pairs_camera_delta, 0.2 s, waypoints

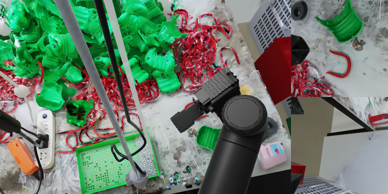R 666 -243 801, -28 -50 82, 94 -32 13, 108. L 228 28 709, 31 17 93, -55 -77 32, 0. Camera 773, 0 -36 -93

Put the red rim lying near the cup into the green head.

L: position x=-12 y=+12 z=+22 rotation rx=-1.8 ry=-1.5 rz=+3.7 grip=+15
